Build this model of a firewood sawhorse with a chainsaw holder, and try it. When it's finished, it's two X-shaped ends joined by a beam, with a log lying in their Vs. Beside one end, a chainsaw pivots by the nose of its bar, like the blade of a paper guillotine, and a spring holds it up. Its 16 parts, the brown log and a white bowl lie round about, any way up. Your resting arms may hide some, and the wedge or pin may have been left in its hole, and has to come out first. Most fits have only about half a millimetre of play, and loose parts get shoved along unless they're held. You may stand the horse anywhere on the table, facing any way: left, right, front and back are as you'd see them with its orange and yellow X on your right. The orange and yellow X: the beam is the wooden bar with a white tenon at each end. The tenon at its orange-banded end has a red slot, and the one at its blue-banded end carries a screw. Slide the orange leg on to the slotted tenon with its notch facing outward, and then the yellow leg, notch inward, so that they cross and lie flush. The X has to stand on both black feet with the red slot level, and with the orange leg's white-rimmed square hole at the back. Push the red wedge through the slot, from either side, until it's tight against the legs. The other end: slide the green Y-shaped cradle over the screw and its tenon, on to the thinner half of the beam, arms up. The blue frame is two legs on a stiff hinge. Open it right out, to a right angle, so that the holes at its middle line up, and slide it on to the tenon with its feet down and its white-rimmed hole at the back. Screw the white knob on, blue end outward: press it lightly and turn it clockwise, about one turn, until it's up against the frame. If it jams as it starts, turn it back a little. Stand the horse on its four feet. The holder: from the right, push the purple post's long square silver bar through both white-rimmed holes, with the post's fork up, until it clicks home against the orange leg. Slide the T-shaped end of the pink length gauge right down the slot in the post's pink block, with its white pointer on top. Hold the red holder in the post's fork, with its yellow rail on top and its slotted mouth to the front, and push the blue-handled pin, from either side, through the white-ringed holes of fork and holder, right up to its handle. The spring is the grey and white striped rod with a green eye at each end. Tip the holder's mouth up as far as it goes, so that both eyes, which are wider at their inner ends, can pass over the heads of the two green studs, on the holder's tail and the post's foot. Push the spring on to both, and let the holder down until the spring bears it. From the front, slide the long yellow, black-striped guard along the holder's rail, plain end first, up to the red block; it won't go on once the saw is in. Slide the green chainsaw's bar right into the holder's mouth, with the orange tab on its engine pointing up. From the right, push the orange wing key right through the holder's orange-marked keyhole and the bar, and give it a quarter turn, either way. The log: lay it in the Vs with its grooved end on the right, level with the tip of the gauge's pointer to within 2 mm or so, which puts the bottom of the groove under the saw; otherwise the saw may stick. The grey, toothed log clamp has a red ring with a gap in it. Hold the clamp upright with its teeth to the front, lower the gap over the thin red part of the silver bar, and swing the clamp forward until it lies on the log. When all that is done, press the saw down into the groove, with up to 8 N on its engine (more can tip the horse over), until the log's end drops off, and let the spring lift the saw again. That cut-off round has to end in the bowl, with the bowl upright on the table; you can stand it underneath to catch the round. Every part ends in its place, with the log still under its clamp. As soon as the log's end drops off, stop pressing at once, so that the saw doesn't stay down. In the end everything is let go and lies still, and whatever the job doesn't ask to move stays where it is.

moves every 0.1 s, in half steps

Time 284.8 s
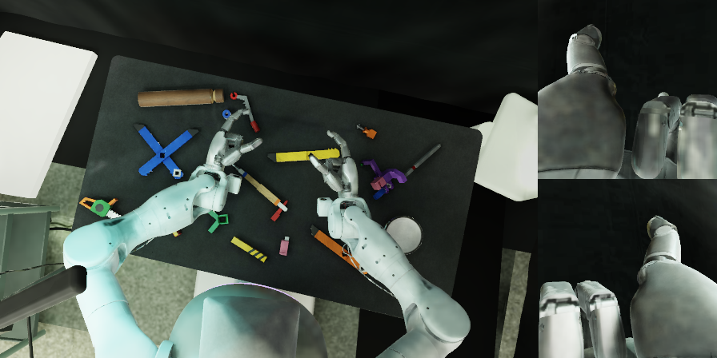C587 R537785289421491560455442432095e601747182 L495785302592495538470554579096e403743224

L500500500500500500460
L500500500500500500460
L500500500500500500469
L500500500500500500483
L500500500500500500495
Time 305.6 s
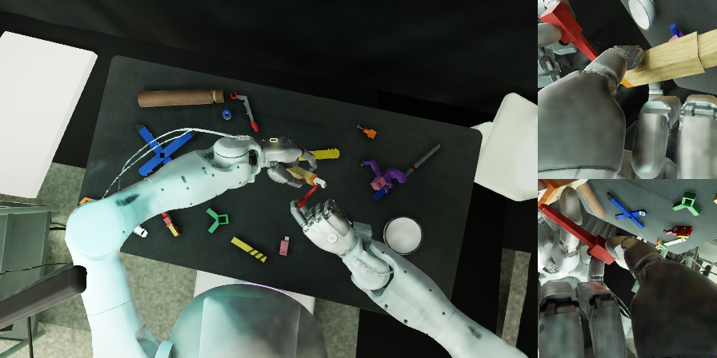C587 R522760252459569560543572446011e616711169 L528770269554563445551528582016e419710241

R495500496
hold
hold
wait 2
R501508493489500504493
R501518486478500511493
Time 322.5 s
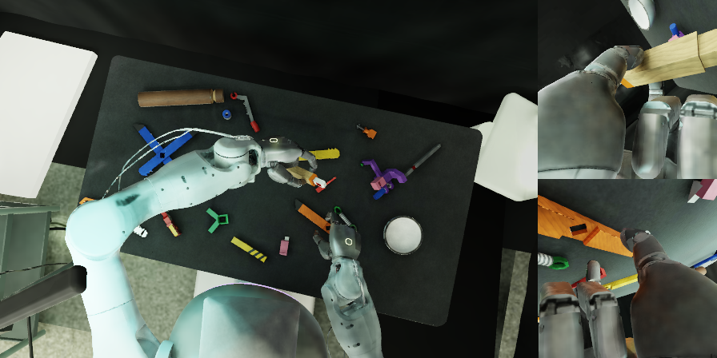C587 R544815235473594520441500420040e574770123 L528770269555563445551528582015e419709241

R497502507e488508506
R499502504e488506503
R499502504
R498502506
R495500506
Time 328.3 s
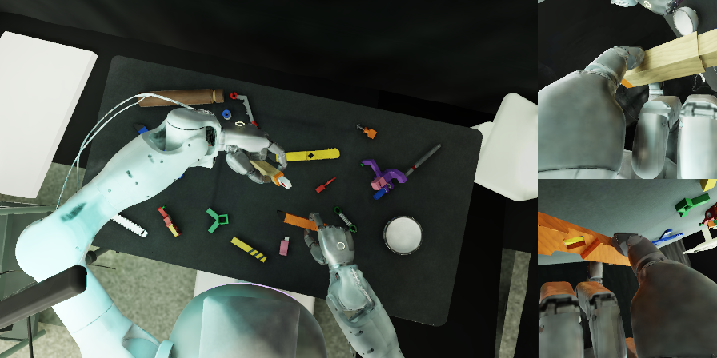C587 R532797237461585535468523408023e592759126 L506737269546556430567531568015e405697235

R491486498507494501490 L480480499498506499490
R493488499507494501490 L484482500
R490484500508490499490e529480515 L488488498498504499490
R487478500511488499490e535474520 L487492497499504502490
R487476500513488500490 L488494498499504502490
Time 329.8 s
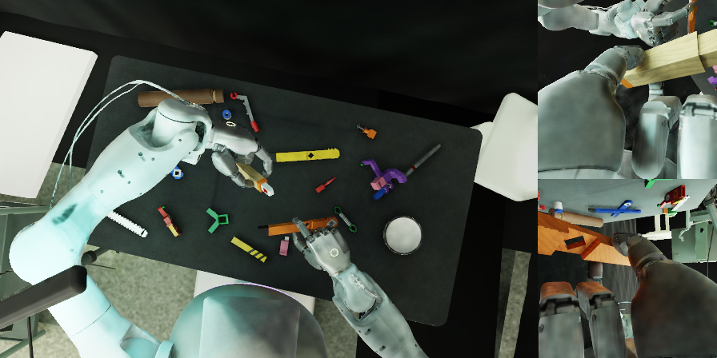C587 R521780237445571544498552414023e603749135 L497735265531557424572538558015e404694234

R486476499512488502490 L495512493501504506490
R486476499514486501490 L496512492501504506490
R486478499513486500490 L497510495498504506490
R486478499512488502490 L497512495498504506490
R486476502512488502490e509494518 L498512493501504506490
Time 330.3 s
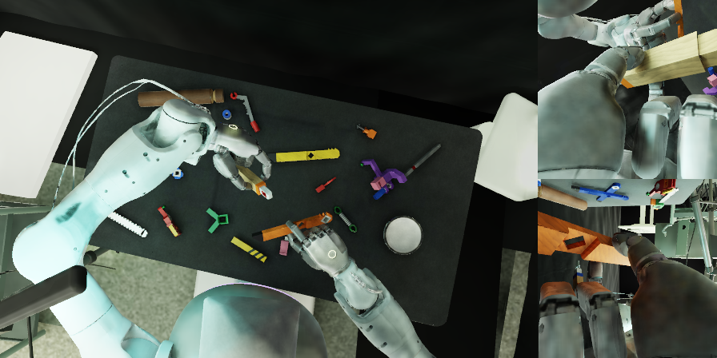C587 R517773236438565545507561421023e604749138 L496738264525558422572542555015e405694234

R486476502512488502490e509492520 L498512493501504506490
R486478499513488500490 L498512493501502506490
R486478499513486500490 L498512493499502504490
R486476499513486503490 L498512496499504504490
R486476499513488503490 L499514494501504506490
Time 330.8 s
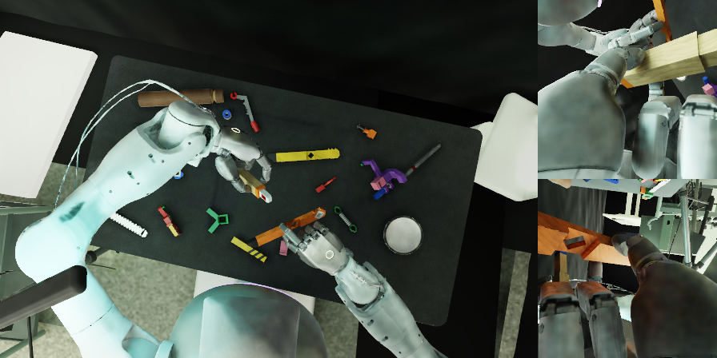C587 R513767236432559544516570431023e605749142 L496741262520559422572546553015e406694235

R486478499512488502490 L498512493501502506490
R484476500512488502490e504500521 L497512495501502506490
R484476500512488502490e504498524 L499512494501504506490
R487476500513486500490 L499514494499504504490
R487476500512488502490 L499514494499502504490
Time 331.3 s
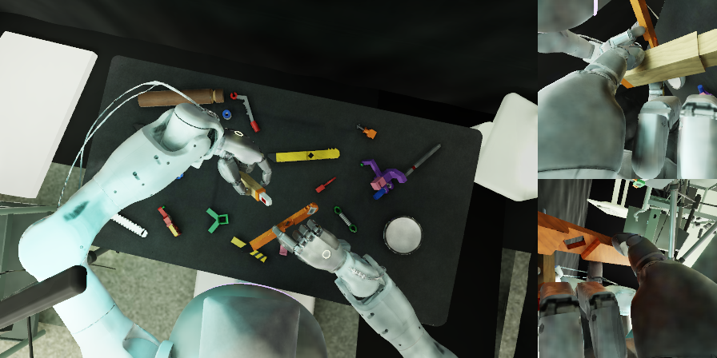C587 R509761236427554541523577440023e605750146 L495744261516560422571548551015e407694235

R486476499512488502490 L498512493501502506490
R486476499513486503490 L498512493501504506490
R484476500513488503490 L498514496501504506490
R484476500512488502490e502498527 L499512494499504504490
R486478499513486500490e506494531 L498512493498502506490
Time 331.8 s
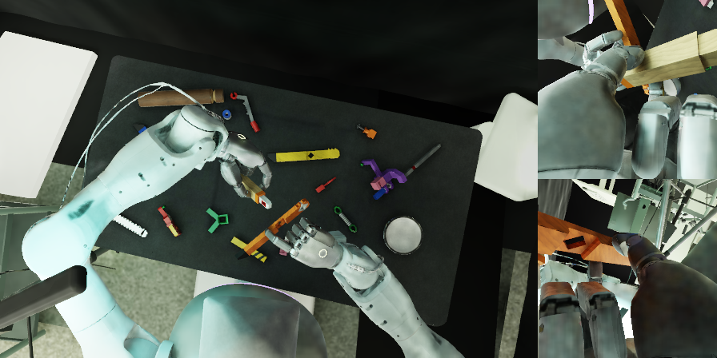C587 R504754235420547538528584454023e604752152 L495748259510561421570552549015e409694236

R486478499513488500490 L498514493499502507490
R486476499512488502490 L499512494e512488502
R487476500512488502490 L498512496499504504490e512488502
R492486501507492501490e507488523 L500506497
R497496500e515478517 L499510494501502506490
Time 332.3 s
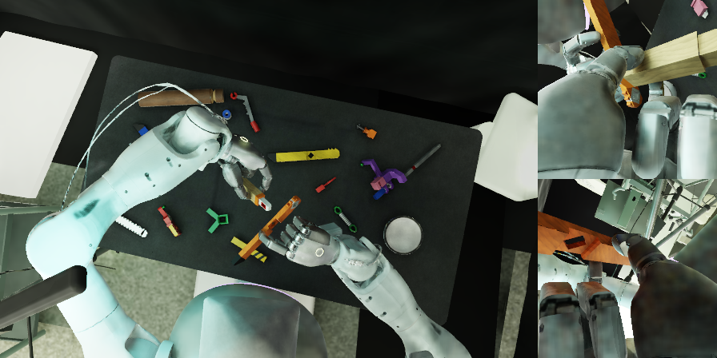C587 R501749235417544534532588464023e604752158 L495750258506561421569555547015e411693236

L498516493501504506490
L498516493501504506490
L498514493499504507490
L498514493499504507490
Re511482509 L499514494
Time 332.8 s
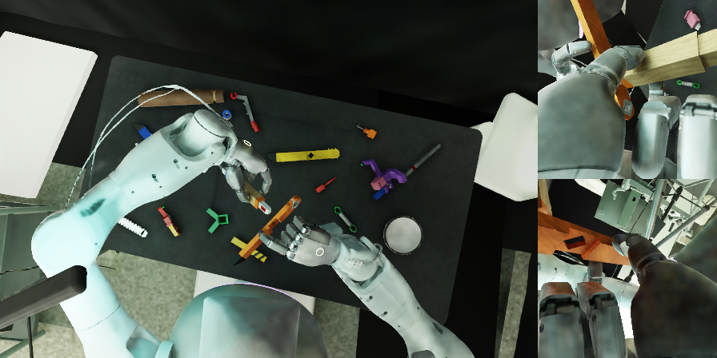C587 R501749235417544534532588464023e605751159 L494754256500561421567559545015e413693237

Re512480510 L499512494499502504490
L498510496501502506490e512488502
L498510496502502504490e512486502
L501506496500504503490
L501508496
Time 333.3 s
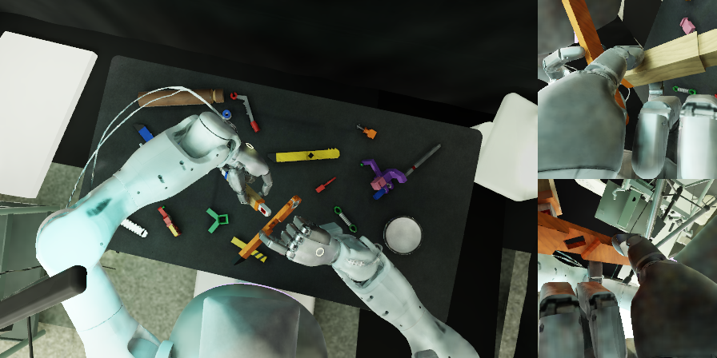C587 R501749235417544534532588464023e606748160 L494757255496561421566561544015e415691238

Re508486506 L498508496500502503490
Re509484508 L498508496
L500506497
L498506499500502503490
L498506499e512492502
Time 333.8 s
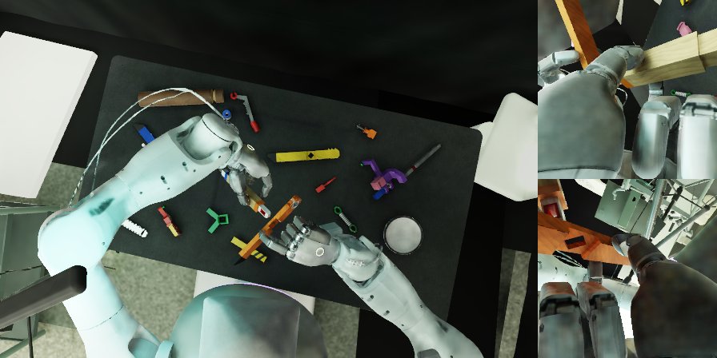C587 R501749235417544534532588464023e607747161 L493759254493561421565562543015e416692238

L500506497499502504490
L501506496
L498508496
Re507486508 L500508497500502503490
Re507486508 L500506497
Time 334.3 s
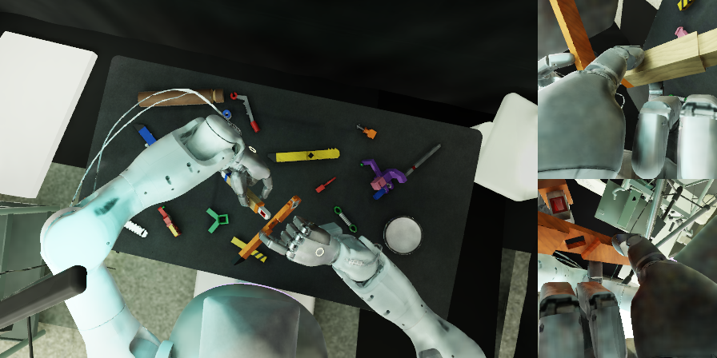C587 R501749235417544534532588464023e608745162 L494760253490561421564564542015e417691238

L500504497
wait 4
R499502502
R496504505
R495504506
R496504505
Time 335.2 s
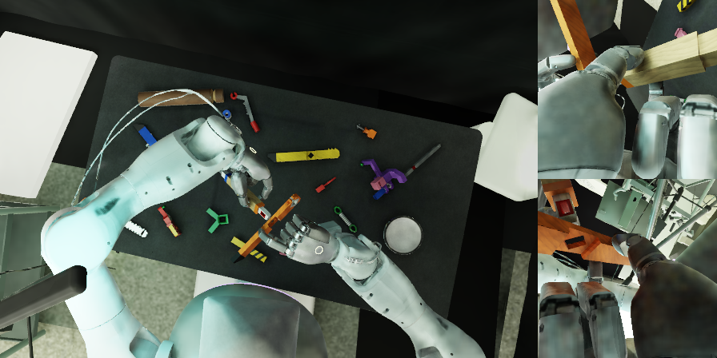C587 R501750236417544534531588464023e608746163 L494761253490561421564564542015e418691238

R496504505
R496504505
R497502503e504492508
Re505490507
hold
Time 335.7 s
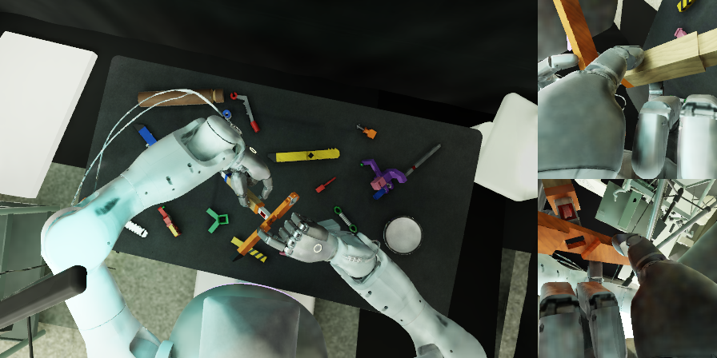C587 R500750237417544534532588464023e608745165 L494761253490561421564564542015e418691238

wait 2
R500502500
R497504500
R496504502
R495504503
R493504505
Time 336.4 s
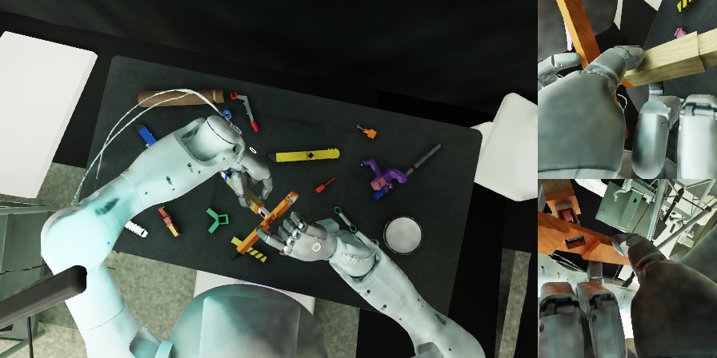C587 R500751237417544534532588464023e607746165 L494761253490561421564564542015e418691238

R493504505
R495504503e501494511
R495504503e501492511
R496504505
R496504505
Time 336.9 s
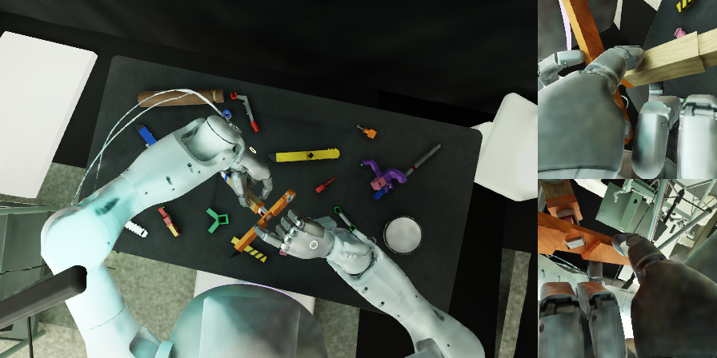C587 R498752239417544534532588464023e607746167 L493761253490561422564564542015e418691238

R493504505
R493504505
R495502503
R497502503
R496502505
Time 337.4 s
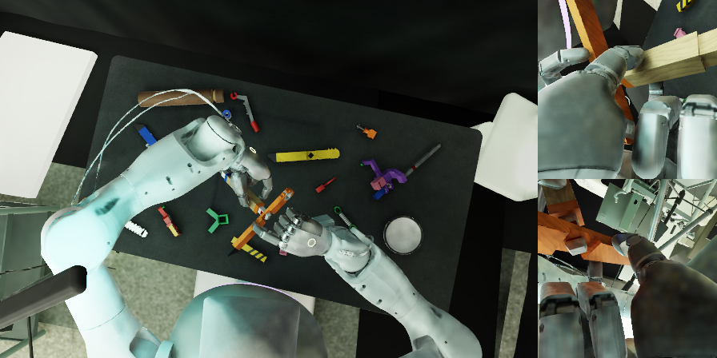C587 R497753240417544534532588464023e606747169 L493761253490561422564564542015e418691238

R495504503
R495504503e501494511
R493504505e501492511
R496504505
R496502505
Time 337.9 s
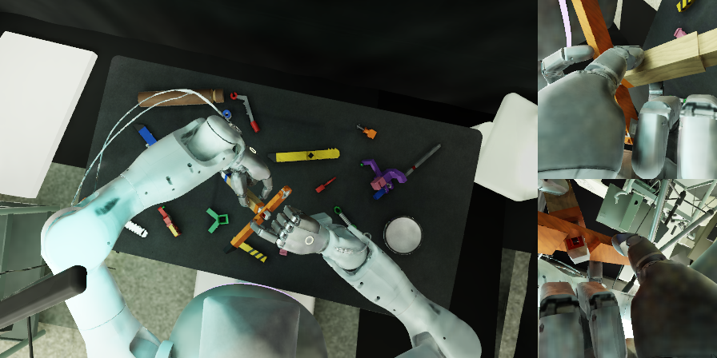C587 R496754241417544534532588464023e605747171 L493761253490561422564564542015e418691238

R493504505
R493504505
R495504503
R495504503
R493504505
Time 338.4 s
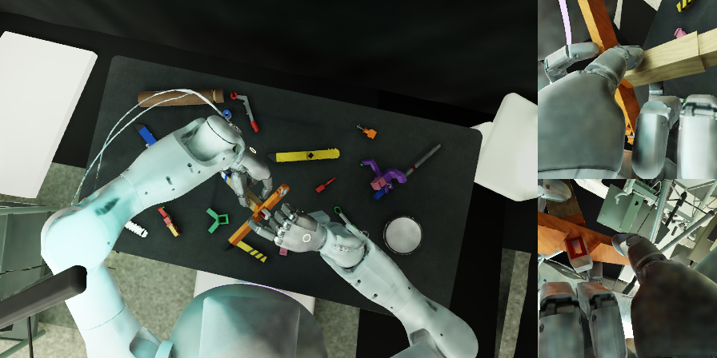C587 R495755242417544534532588464023e604748172 L493761253490561422564564542015e418691238

R496502505
hold
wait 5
R500500500500500500520
R500500500500500500520
R500500500500500500514
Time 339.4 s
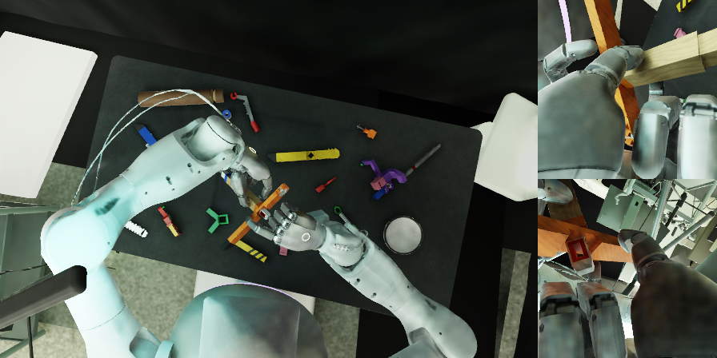C587 R494755243417544534532588464036e604748172 L493761253490561422564564542015e418691238

hold
hold
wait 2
R510492498
R519486495
R522486495
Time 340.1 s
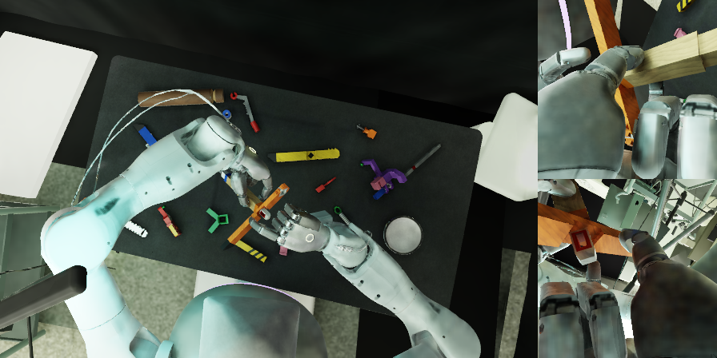C587 R496754242417544534532588464037e605747171 L493761253490561422564564542015e418691238

R519486495
R519494495 L494502511491490492490
R522500495 L491504521483480483490
R522508495 L490508522481476479490
R521514496 L488508521481476479490
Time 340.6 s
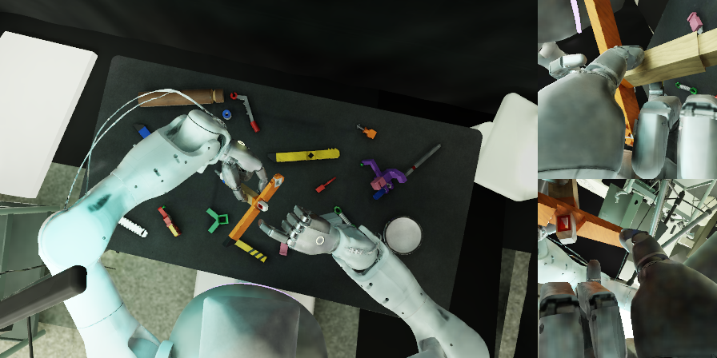C587 R502753241417544534532588464037e608743168 L492762257509551414566562543015e413697238

R521516496 L490506522479476481490
R521516496e509484495 L490506522481478479490
R521516496e508484496 L490506522481478479490
R520514498 L490506522479476481490
R518514497 L488508521481476479490e472554487
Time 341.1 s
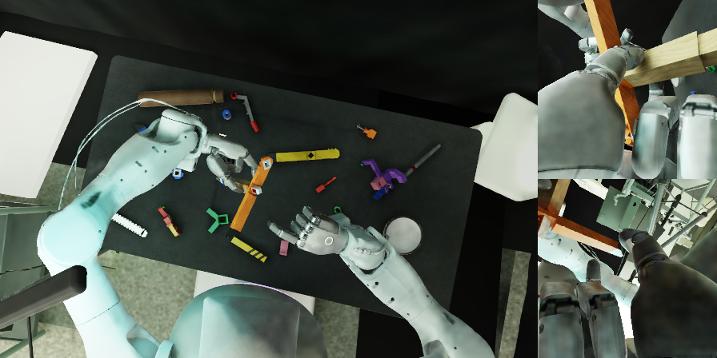C587 R508757240417544534532588464037e610741166 L489763263536529411568557546015e408706237

R519514495 L488506521481476479490e470558486
R521516496 L488508521479476481490
R521516496 L490508522481478482490
R521516496 L490508522482478481490
R520516498 L491506521481476479490e479552481
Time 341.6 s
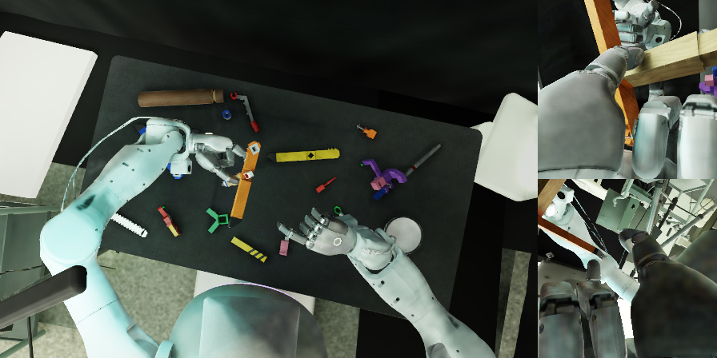C587 R513761239417544534532588464037e611739164 L487764269559503419568553551015e403718234

R510508498 L489506520481476479490e479556478
L487510520479478481490
L490506522479478481490
L490506522481476479490
L490508522481476479490e487548474
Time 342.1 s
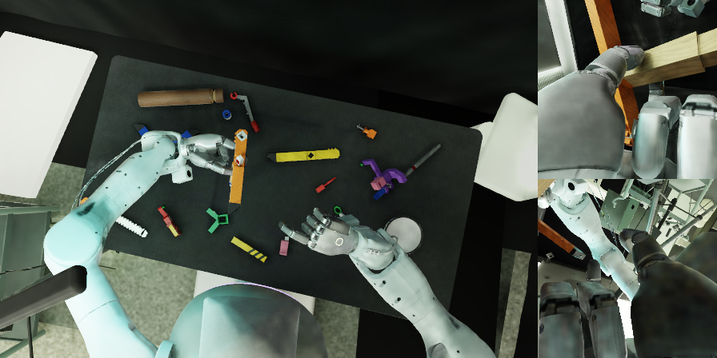C587 R514762239417544534532588464037e611739163 L484765274572478434566551556015e400727230

L489508520481478482490e487550472
L492508509488488490490
L495504509490488490490
L493502515487484487490
L493506512489486488490e495534478
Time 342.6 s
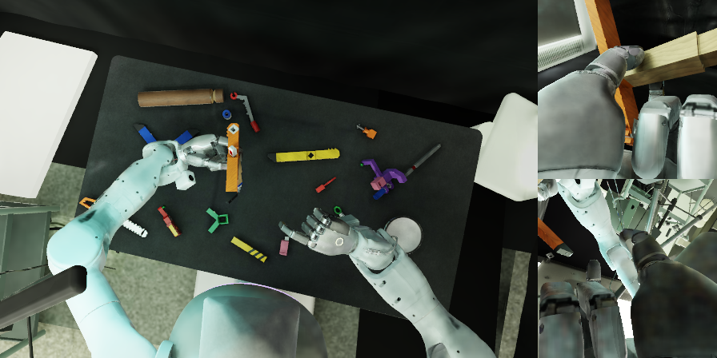C587 R514762239417544534532588464037e611739163 L482766279577458452564549559015e398736225

L496504512489488488490e494538475
L494508511488488490490
L494504511490488490490
L495504509492490491490
L498502509491490492490e498524480
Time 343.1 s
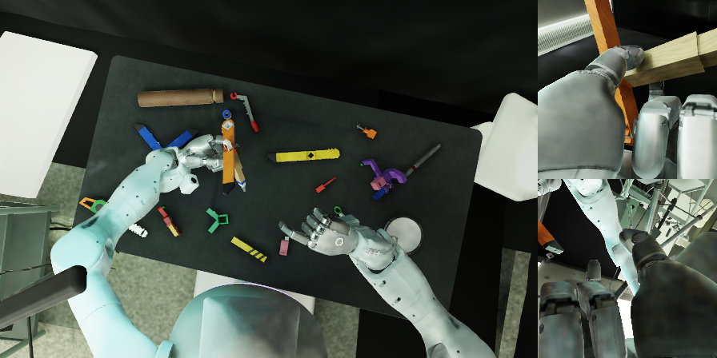C587 R514762239417544534532588464037e611739163 L481767282577448464562549561015e398741221

L497502507492490494490e498528478
L495506506492492494490
L498502506495494493490
L498502506495494493490
L497502507494492495490
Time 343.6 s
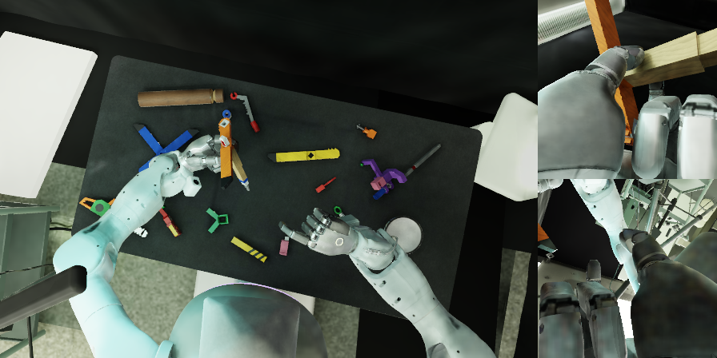C587 R514762239417544534532588464037e611739163 L480768284576440474561549563015e397746217

L499502504497496497490e501520483
L499502504497496497490e502524481
L499504504494494495490
L498502506493494492490
L498502506495492493490
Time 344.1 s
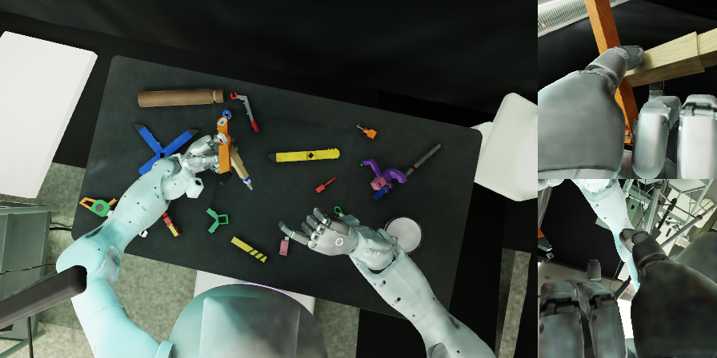C587 R514762239417544534532588464037e611739163 L480768285574435481559549564015e398750214

L498502506494492495490
L498502506494494495490e502520481
L498502506495494496490e503522480
L499504502
hold
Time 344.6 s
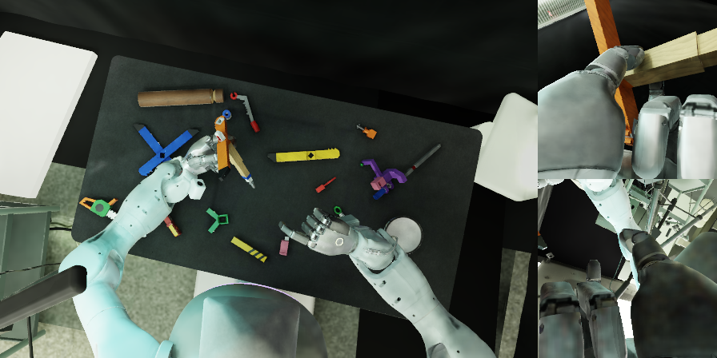C587 R514762239417544534532588464037e611739163 L479768287572432487558549565015e398753212

hold
hold
R500468500
R500434500
R502424501
R502426501
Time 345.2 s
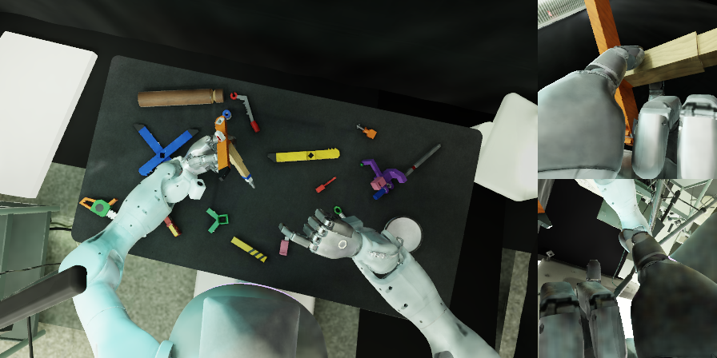C587 R514750239417544534532588464037e613735162 L479768287572432487558549565015e398753212

R502424501
R502424501
R502458501
R502492501
hold
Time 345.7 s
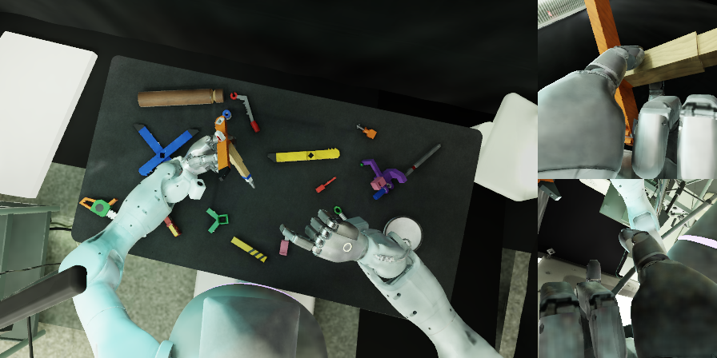C587 R514737239417544534532588464037e614730161 L479768287572432487558549565015e398753212

hold
R499504504e500502503
R497514516494504498500e497508510
R495526532487508494500e493516518
R494542549481512492500e489524527
R491556559478514490500e484528536
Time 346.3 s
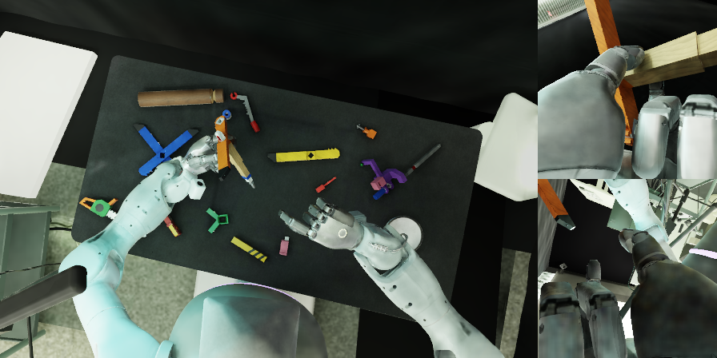C587 R514745248422552534533581452037e612734166 L479768287572432487558549565015e398753212

R489570565473516486500e479532542
R487584574470520483500e475536547
R487596577468524479500e469538552
R487606574467524474500e463538555
R486614571467524468500e455536559
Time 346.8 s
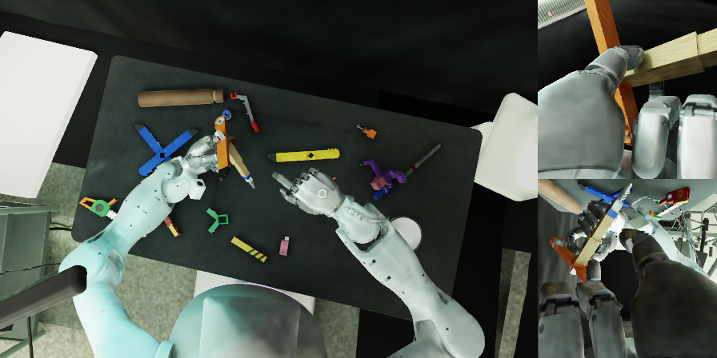C587 R511772268443577529533554423037e604744179 L479768287572432487558549565015e398753212

R487616567466526465500e450534560
R491614557470528463500e445532559
R495612547474526459500e441528558
R502602540476524453500e437524557
R505588532480524451500e433520551
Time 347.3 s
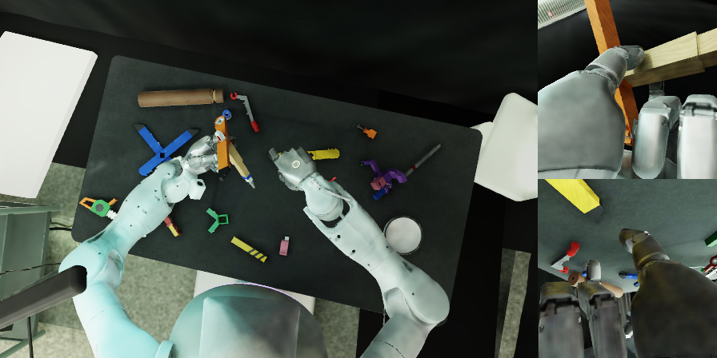C587 R512803282486598515525518405037e588751195 L479768287572432487558549565015e398753212

R510574526485522452500e434516547
R513556518488520452500e435512543
R514540514492518453500e436508538
R513524513495514455500e441506532
R512510510497510459500e446502526
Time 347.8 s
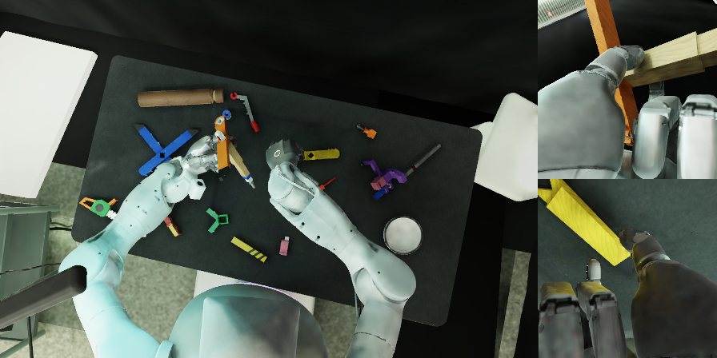C587 R517816286533594505512501401037e572754205 L479768287572432487558549565015e398753212

R511502506499508466500e454500522
R509496505500508472500e462500516
R506494505499506479500e470500512
R502496504500502490500e484500507
Re496500502
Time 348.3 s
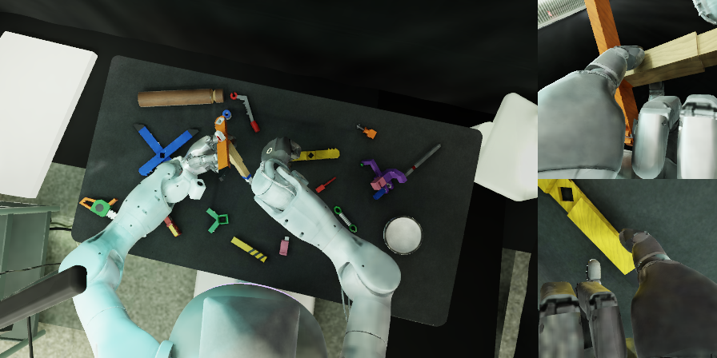C587 R520815287550586502507498400037e564754208 L479768287572432487558549565015e398753212

hold
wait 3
R500504500
R500506500
R500508500
R500508500e501484511
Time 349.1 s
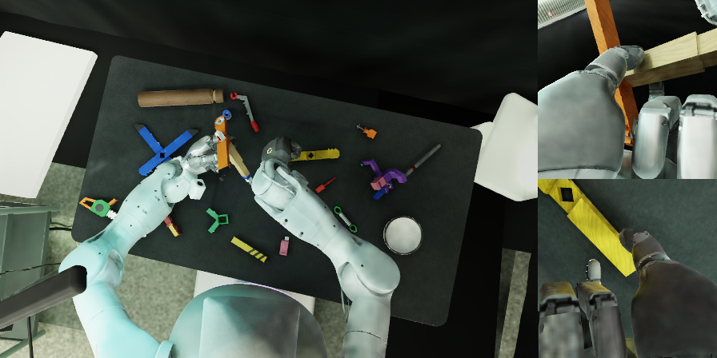C587 R520817287551586502507499400037e564754208 L479768287572432487558549565015e398753212

R498508499e502482514
R503506503
R500508500498500499496
R498508499
R498508499
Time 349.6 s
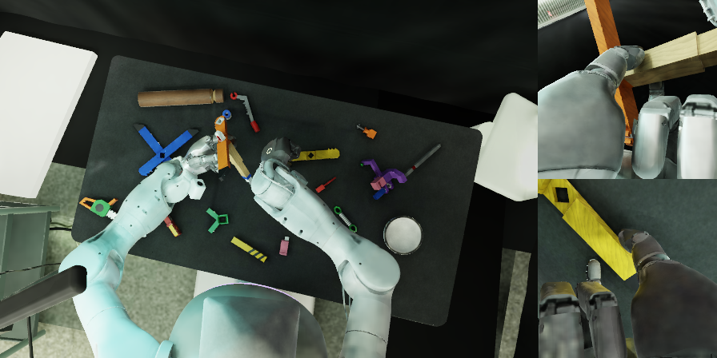C587 R520818288551586502506498400036e563752210 L479768287572432487558549565015e398753212

R500508500
R498508499
R498508499
R500504500
R500502500500500500466
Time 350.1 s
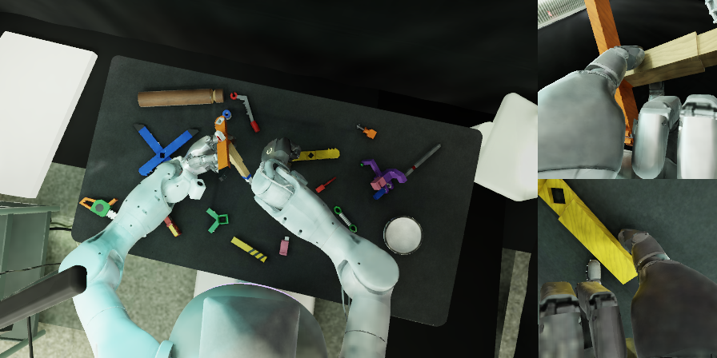C587 R520820287551586502506498400030e563752210 L479768287572432487558549565015e398753212

R497502500502500501466
R497500500502500501481
R498500499500500500481e501492506
R498502499500500500481e501492506
R500500500
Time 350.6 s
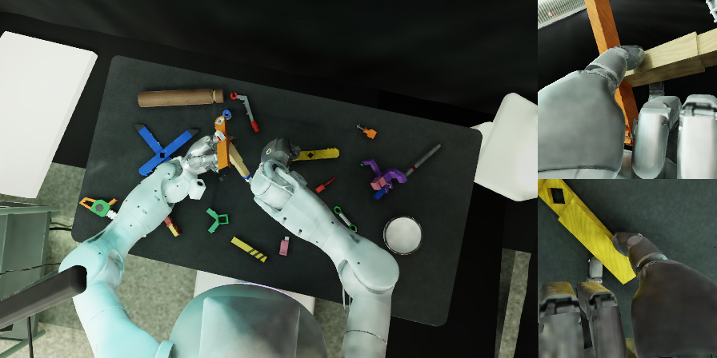C587 R520820288551586503506499400023e563751211 L479768287572432487558549565015e398753212

hold
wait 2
R501456498
R500412500
R502398504
R502398501
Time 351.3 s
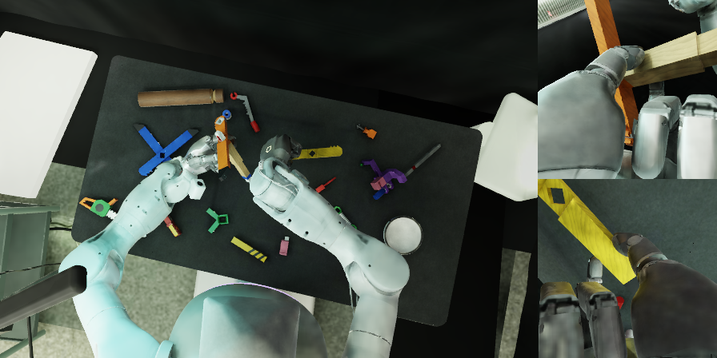C587 R519805287551586502507499400023e567748212 L479768287572432487558549565015e398753212

R502442501
R502488501
hold
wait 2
R494502501498502506490e500500500
R478500502494504521490e498502499
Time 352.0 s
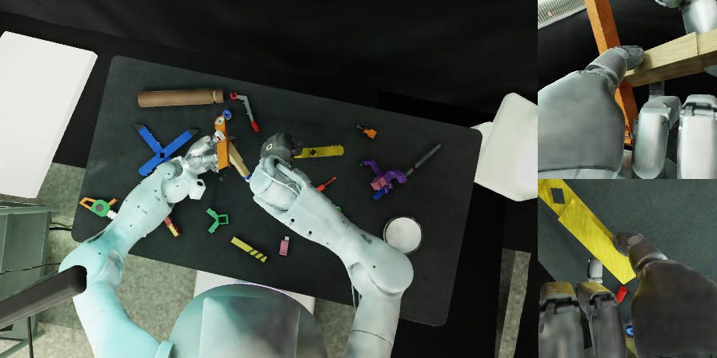C587 R519798288550587502506498400023e568746212 L479768287572432487558549565015e398753212

R455494508492508542490e500504497
R436484513488512562490e500506497
R426462522487514577490e501506496
R422432537491518588490e501506496
R427402552495524596490e501508496
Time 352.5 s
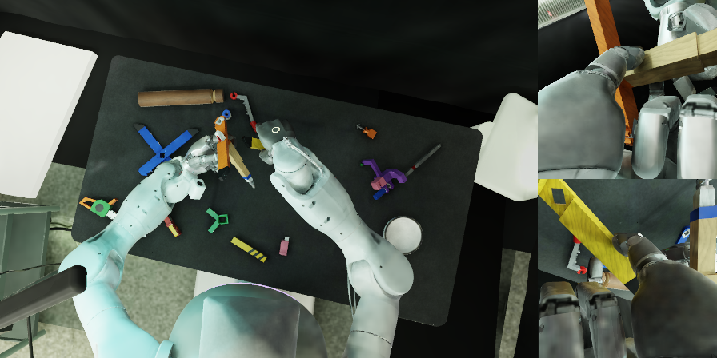C587 R499786294478597490496489401023e568747211 L479768287572432487558549565015e398753212

R449374564498528601490e502508494
R478352575503530602490e503508493
R515344581504532598490e502508494
R547350579505534589490e502508494
R569368571507534577490e502508494
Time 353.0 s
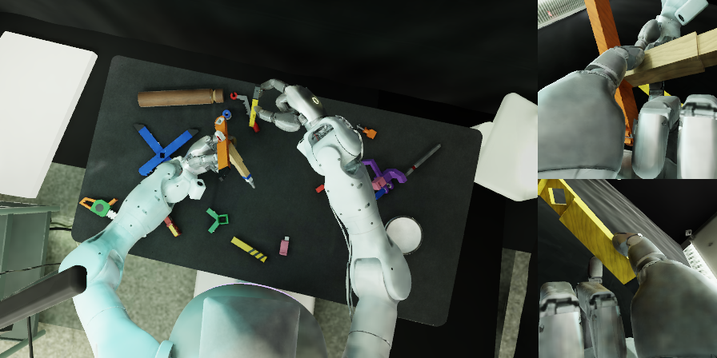C587 R500745315409539511480481404023e569749210 L479768287572432487558549565015e398753212

R577396557506530563490e502506494
R569426542504522547490e501504496
R542460524503514525490e501502498
R515486507501506508490e501502498
hold
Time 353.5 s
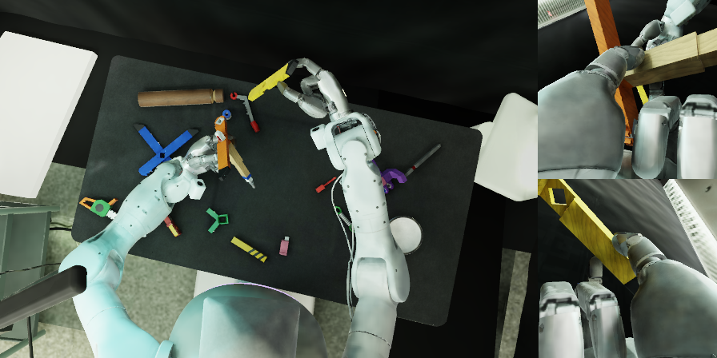C587 R512731323404511526472476407023e569751209 L479768287572432487558549565015e398753212

hold
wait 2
R491504495499498504490e497506497
R470514486495498519490e490518490
R447526473487496536490e482534481
R433540462480496548490e475546470
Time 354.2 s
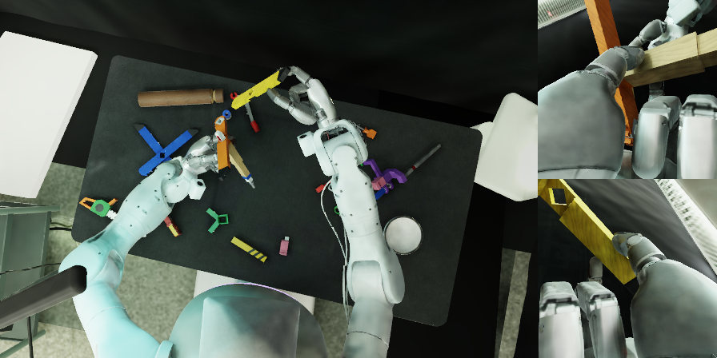C587 R504735319403493524480464409023e567756206 L479768287572432487558549565015e398753212

R430548456472498554490e472552462
R434556452466498555490e470554458
R439558451465500554490e471550456
R447554457464500545490e474540459
R459544465470500535490e478530467
